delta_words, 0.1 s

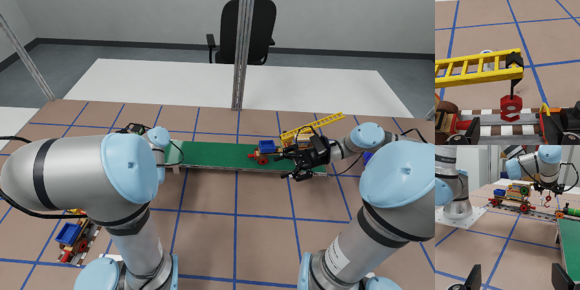R 235 675 500, -94 31 -16, -19 -8 98, 72. L -413 757 590, -73 66 16, 22 0 98, 70. Camera 897, 1 74 67, 100 -1 0

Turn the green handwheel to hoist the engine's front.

R right 0 close 1 L right 4 up 5 tipaway 0 open 3
